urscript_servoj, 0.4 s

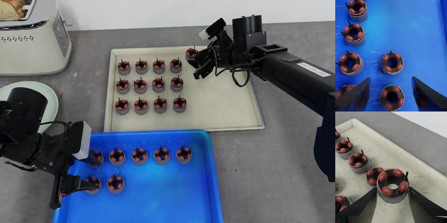R joints 9 148 123 -12 -28 -20, 641 -101 58, 60 58 -55, 69 -72 -2, 35. L joints -10 104 68 -47 36 79, 317 144 64, -3 -60 -80, -100 1 3, 47. Camera 74 14 604, 58 -4 -81, -7 -100 0
servoj([0.1658, 2.5817, 2.1513, -0.2132, -0.4809, -0.3408]) # right
rq_move(153) # right
servoj([-0.1812, 1.8186, 1.1917, -0.8269, 0.6362, 1.3749]) # left
rq_move(117) # left

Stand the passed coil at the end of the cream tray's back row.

servoj([0.1630, 2.6021, 2.1730, -0.2109, -0.4399, -0.3234]) # right
rq_move(196) # right
servoj([-0.1733, 1.7978, 1.1728, -0.8233, 0.6469, 1.3863]) # left
